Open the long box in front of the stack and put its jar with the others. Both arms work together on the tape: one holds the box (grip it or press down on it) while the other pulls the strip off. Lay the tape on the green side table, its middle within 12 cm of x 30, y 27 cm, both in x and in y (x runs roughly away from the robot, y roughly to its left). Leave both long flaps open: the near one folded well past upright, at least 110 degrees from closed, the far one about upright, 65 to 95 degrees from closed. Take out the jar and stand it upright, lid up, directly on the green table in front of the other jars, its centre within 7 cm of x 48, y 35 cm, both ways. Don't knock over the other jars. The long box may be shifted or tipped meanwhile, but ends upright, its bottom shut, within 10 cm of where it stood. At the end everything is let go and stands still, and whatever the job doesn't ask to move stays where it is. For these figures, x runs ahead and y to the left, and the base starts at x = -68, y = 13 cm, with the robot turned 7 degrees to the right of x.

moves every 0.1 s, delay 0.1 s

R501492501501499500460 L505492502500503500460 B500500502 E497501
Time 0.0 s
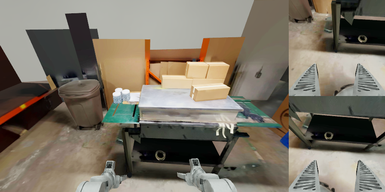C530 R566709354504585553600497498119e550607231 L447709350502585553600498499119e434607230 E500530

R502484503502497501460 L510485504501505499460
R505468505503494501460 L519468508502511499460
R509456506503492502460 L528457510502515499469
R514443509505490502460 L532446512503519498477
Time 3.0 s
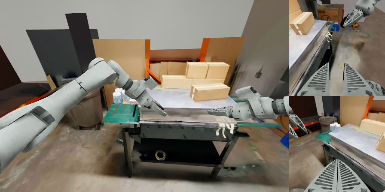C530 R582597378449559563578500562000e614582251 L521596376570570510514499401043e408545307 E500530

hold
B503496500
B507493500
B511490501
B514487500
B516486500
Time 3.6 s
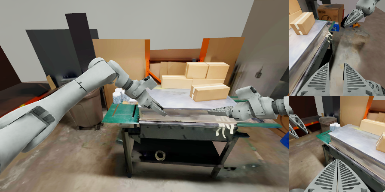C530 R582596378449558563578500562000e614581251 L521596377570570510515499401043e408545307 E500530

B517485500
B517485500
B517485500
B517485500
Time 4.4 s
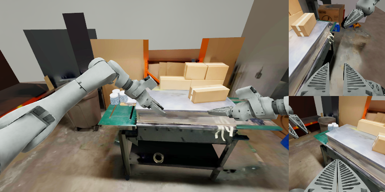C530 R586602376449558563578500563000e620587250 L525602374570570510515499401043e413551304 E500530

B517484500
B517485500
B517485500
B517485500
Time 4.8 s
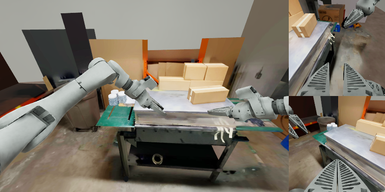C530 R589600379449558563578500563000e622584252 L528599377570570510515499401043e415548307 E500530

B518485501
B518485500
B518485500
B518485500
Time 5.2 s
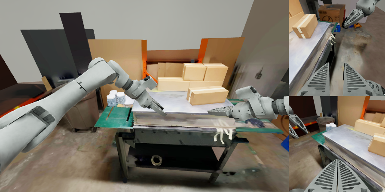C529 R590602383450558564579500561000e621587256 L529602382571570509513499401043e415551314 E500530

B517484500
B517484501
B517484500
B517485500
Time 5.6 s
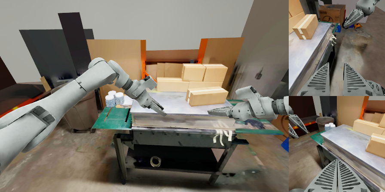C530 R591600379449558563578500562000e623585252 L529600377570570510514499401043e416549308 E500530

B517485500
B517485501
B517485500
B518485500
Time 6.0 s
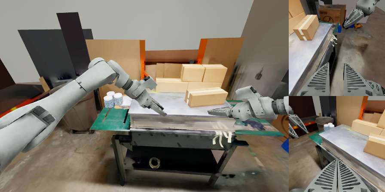C530 R587600379449558563578500563000e620585252 L525600377570570510515499401043e413549307 E500530

B518485500
B518484500
B517484500
B517484500
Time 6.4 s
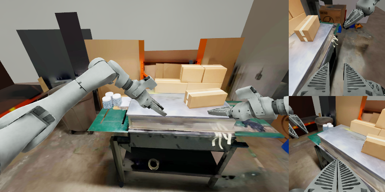C530 R589599378449558563578500562000e622584251 L528598376570570510515499401043e415547306 E500530

B517484501
B517485501
B518485500
B518485500
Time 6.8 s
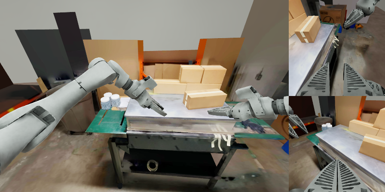C530 R588600380449558563578500563000e621585253 L527599377570570510515499401043e415548307 E500530

B518485500
B517485500
B517485500
B517485500
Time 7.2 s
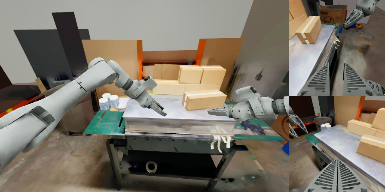C530 R587599385449558563578500563000e620584258 L526599383570570510515499401043e413548313 E500530

B517484500
B517484501
B518484500
B518485500
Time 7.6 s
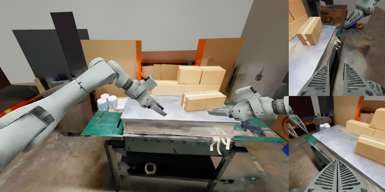C530 R586603381449558563578500563000e619588254 L525603379570570510515499401043e412552308 E500530

B518485501
B517485500
B517485500
B517485500
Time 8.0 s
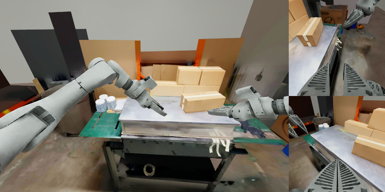C530 R586599378451558564580500561000e616584251 L525599378571570508513499401043e411548311 E500530

B517484500
B517484500
B517484500
B518485500
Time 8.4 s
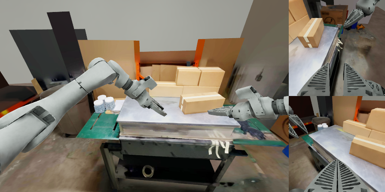C530 R586598380449558563578500562000e618583253 L524598378570570510515499401043e412547309 E500530

B518485501
B518485500
B517485500
B517484500
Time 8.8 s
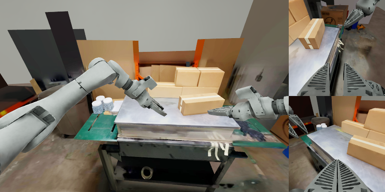C529 R585597382449558563578500563000e618582255 L523597380570570510515499401043e411546310 E500530

B517484500
B517485500
B518485500
B518485501
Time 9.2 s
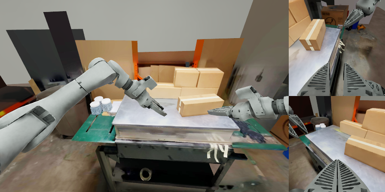C530 R587597375450558563578500562000e619582248 L526597374570570510514499401043e413546305 E500530

B518485501
B517484500
B517484500
B517484500
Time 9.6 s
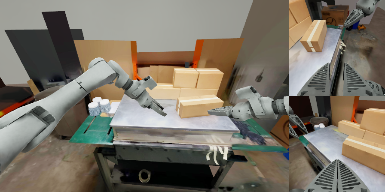C530 R588599380450558564579500562000e620584253 L526599378570570510514499401043e413548309 E500530

B517485500
B517485500
B517485500
B517485501
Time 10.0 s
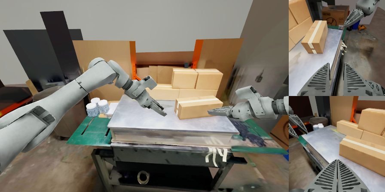C530 R587601382449558563578500563000e621585255 L526600380570570510515499401043e414549310 E500530

B518485501
B518485500
B518485500
B517484500
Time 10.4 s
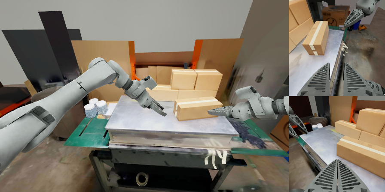C530 R587600380449558563578500563000e620585253 L526600378570570510515499401043e413549308 E500530

B517484500
B517484500
B517485500
B518485500
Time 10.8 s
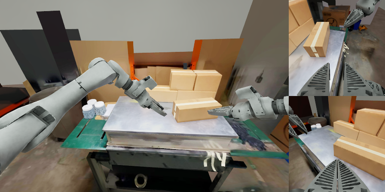C529 R584601378449558563578500563000e618586251 L523601375570570511516499401043e411550305 E500530

B518485500
B518485500
B517484500
B517484501
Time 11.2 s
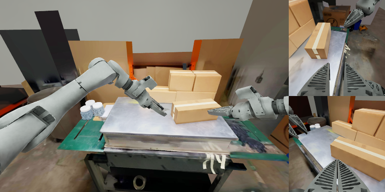C530 R587601378449558563578500562000e620586251 L526601377570570510515499401043e413550307 E500530

B517484501
B517485500
B517485500
B517485500
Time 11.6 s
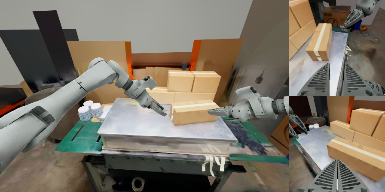C530 R586599380449558563578500563000e620584253 L525599378570570511515499401043e413548308 E500530

B517485500
B518485500
B518485500
B518485500
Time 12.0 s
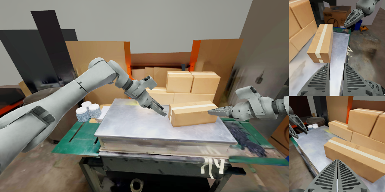C531 R586604376450558564579500561000e616589249 L525603376571570509513499401043e411552308 E500530

B518484500
B517484500
B517484500
B517484501
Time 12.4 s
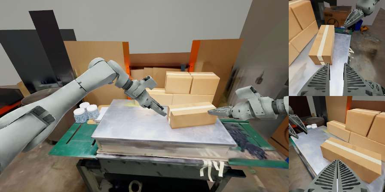C529 R587596380449558563578500562000e620581253 L526596378570570510515499401043e413545309 E500530

B517485501
B517485500
B517485500
B517485500
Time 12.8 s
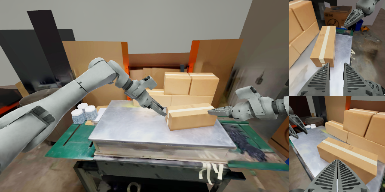C530 R588600380449558563578500563000e621585253 L527600378570570510515499401043e415549308 E500530

B518485500
B518485500
B518485500
B517484500
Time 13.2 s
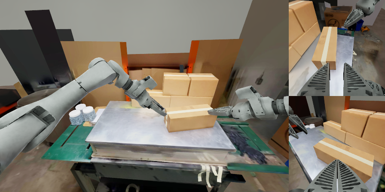C530 R588598378450558564579500562000e620583250 L527598376570570510514499401043e414547307 E500530

B517484500
B517484500
B517485501
B518485501
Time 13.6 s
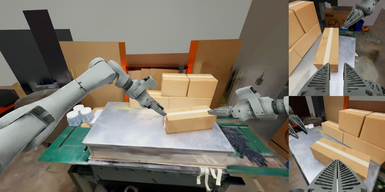C530 R587600381449558563578500563000e620585255 L526599379570570510515499401043e413548309 E500530

B518485500
B517485500
B517484500
B517484500
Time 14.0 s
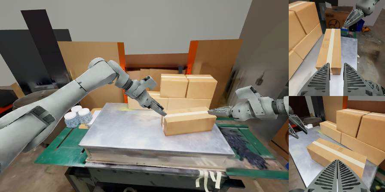C530 R587601380449558563578500563000e621586253 L526601377570570511516499401043e414550307 E500530

B517485500
B518485500
B518485501
B518485500
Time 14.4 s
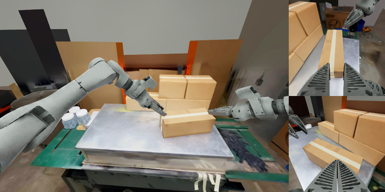C529 R588600379449558563578500563000e621585252 L527600377570570510515499401043e414549307 E500530

B517484500
B517484500
B517484500
B514488500
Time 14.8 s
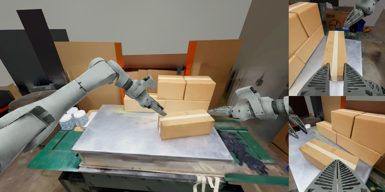C530 R590596380448558563577500563000e625581253 L529596378570570511516499401043e417545306 E500530

B510492500
B506495500
B504497500
hold
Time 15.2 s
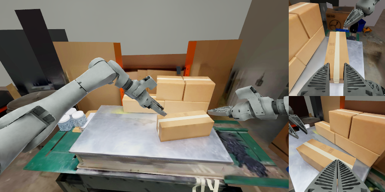C530 R587602377451558564579500561000e617587249 L526602376571570509513499401043e412551309 E500530

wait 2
R503509502 L506505501
R505518504500501500500 L511510501
R505526504500502501500 L518517502500502500500
R504528504 L522523503
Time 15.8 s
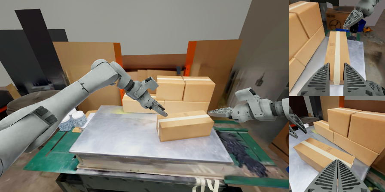C530 R588606378451558565580500560000e616588248 L528605377570570508512499401043e413552310 E500530

R502526502 L518520502
R501520500 L512516500500502500500
R500517499 L505515500e504502501
R500517499 L503514500
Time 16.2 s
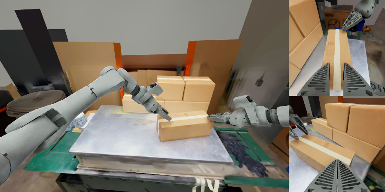C530 R589615379451558566580500559000e613592246 L534613377570571506510499400043e418555312 E500530

R499512499 L501511501
R500508499 L500513500
R500508499 L500510499
R500508499 L499506500
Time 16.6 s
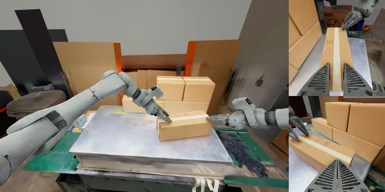C530 R589616379451557566580500560000e613592245 L534615378571570506509500400043e418555311 E500530

R499508499 L499506500
R499508499 L499506500
R499508499 L499506500499499500464
R499508499 L499506500499499500464
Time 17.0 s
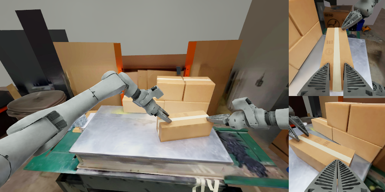C530 R589616379451557566580500559000e613592245 L535616378571570506509499400027e418556311 E500530

R499508499 L498506502500499501480
R499508499 L498506501500499501492
R499507499 L498506501500499501492
R499507499 L498506501499500501492
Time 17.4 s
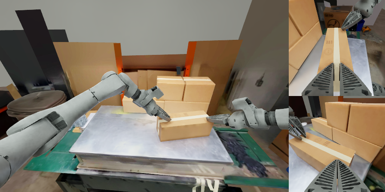C530 R589616380451557566580500559000e613592245 L535616378571570507510500400016e418556311 E500530

R499508499 L498506501
R499508499 L498506501
R499507499 L498498501
R499507499 L498489501
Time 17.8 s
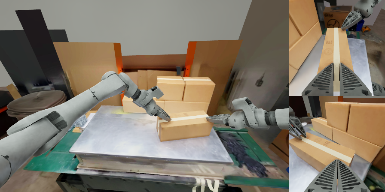C530 R589616380451557566580500559000e613592245 L535616378571570506509499400016e418555312 E500530

R499507499 L498480501
R499507499 L500474500
R499507499 L494467499
R499507499 L489462498
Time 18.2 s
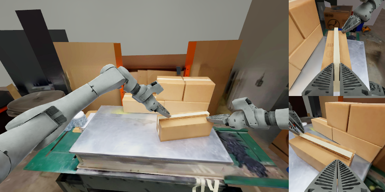C530 R589616380451557566580500559000e613592245 L533606378571570506510499400016e417551312 E500530

R500502499 L487466500
R500496498 L489473500
R500491498 L494486500
R501486500 L498495500
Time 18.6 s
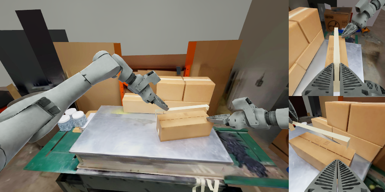C530 R590615379451558566581501559000e613592245 L529596378571571506510499400016e415546313 E500530

R500489502 Le496494500
R500495502 Le496494500
R499498501 L499499503
R499498501
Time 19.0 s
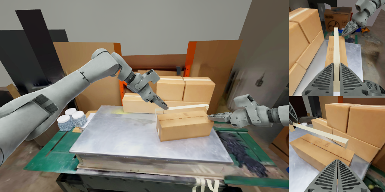C530 R590613379452558566581501559000e614591246 L529595377571571506510499400016e414544312 E500530

R499498501 L501503500
R499498501 L500503501
L500502500
hold
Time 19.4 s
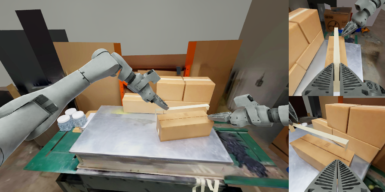C530 R590612379451558565581501559000e614591246 L529595377571571506510499400016e414544312 E500530

hold
hold
hold
R495498506498503499500 L491502500500498500490
R489494511495506497500 L483504499500495500490
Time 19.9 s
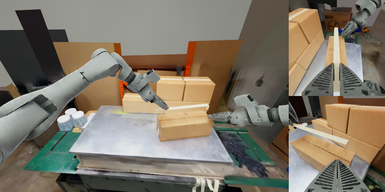C530 R590612379452558566581501558000e614590248 L529595377571570507510499401016e413544311 E500530

R482491517493507496500 L463509496499491500490
R481486521493509495500 L448513493499488500490
R484484521494508495500 L433518491499485501490
R486483518496506496500 L426521489498483502490
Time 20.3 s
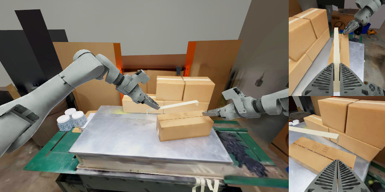C530 R583610384462567564587502550000e614587260 L514594377570569517523501403016e402548302 E500530

R491486517497506496500 L422524488497483502490
R496490516496507495500e522455522 L422525486497483501490e461503441
R498490516495508495500e516458525 L423526486497483501490e465497438
R501485519496508495500e510463527 L421525488498482502490
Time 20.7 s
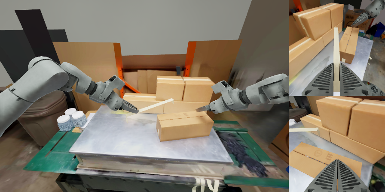C530 R576607388467573561589503545000e618577270 L485597374565568533545500411016e386552281 E500530

R505484517499506496500 L423527485497483502490
R508485513503503498500 L426532482496484502490
R502498503e510488493 L427534481495485501490
R501503501e512485491 L429537479495485500490
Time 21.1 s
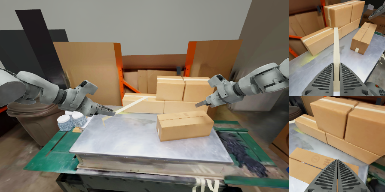C530 R576603392473575561592501539000e621568275 L454599372554568549566502425016e378550257 E500530

R504502502 L429538480495485500490
R503500503 L431537479495486499490
R501501502e507488496 L430534481495486499490
R501503500e509485494 L430531483496486498490
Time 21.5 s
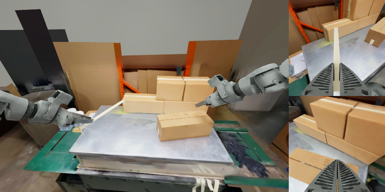C530 R576603392474575561592500539000e623565273 L425608368542569558580502440016e377555239 E500530

R503498502 L430528484498486498490
L429527485498485499490
R498503499 L430527485498486499490e503503477
R498503499 L429524486499486499490e503501481
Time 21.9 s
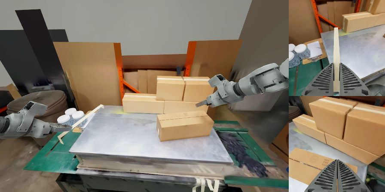C530 R577603392474574562592500539000e625562272 L397616364531570565590500457016e378559228 E500530

Re505492497 L433530486499487500490
Re504492498 L438534487499488500490
R502498502 L448541490499490499490
L456548491499492499490
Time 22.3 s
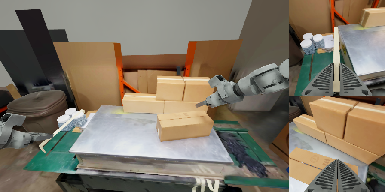C530 R577603392474574562592500539000e626560271 L370629359519570569596499474016e380562223 E500530

R499502500 L467556493500494500490
R500502500 L475560495500496500490
L483567496
L486569498
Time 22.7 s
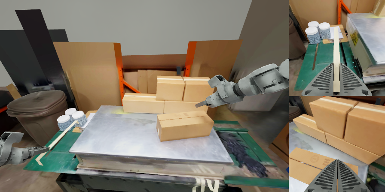C530 R577603392474575561592500539000e626560271 L361651357516571569598499478016e381567225 E500530

L489565499
L490559500
L493544501
L495531502
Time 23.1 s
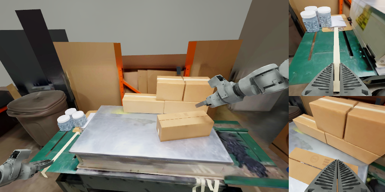C530 R577603392474575561592500539000e626560271 L357677355515571569598499479016e384576232 E500530

L497522502
L499519501
L501516501
L501516500
